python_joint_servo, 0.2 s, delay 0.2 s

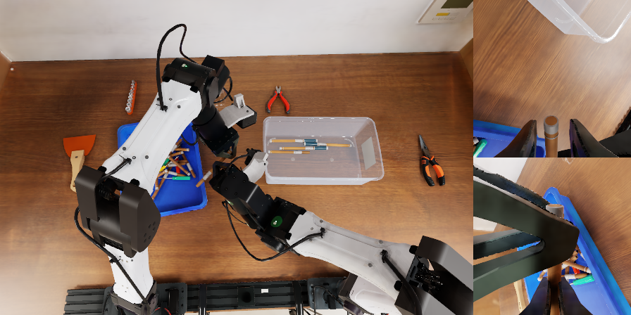R joints 55 88 43 14 20 82, 296 63 154, 74 46 -49, -22 -52 -82, 7. L joints -24 117 111 -85 22 30, 329 37 167, -21 -34 -92, -76 -54 37, 24. Camera 67 30 794, 37 -2 -93, -3 -100 1
right.servo_j([0.951, 1.528, 0.751, 0.237, 0.341, 1.428])
right.gripper.move(0.007)
left.servo_j([-0.424, 2.041, 1.939, -1.486, 0.390, 0.517])
left.gripper.move(0.024)

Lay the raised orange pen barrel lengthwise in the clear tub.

right.servo_j([0.823, 1.437, 0.763, 0.024, 0.287, 1.535])
right.gripper.move(0.000)
left.servo_j([-0.350, 1.857, 1.755, -1.336, 0.355, 0.273])
